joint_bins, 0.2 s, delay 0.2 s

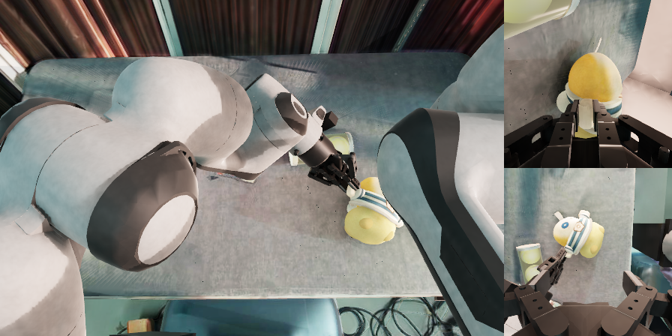R joints 0 -42 -1 -153 -1 112 44, 331 -256 326, 1 0 -100, -100 -1 -1, 85. L joints -20 37 -15 -110 -62 126 -17, 409 -220 88, -43 -70 -57, -2 -63 78, 16. Camera 110 -21 871, 40 4 -92, 4 -100 -2

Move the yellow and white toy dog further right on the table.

128 128 128 128 128 128 128 255 128 128 128 128 128 128 128 1
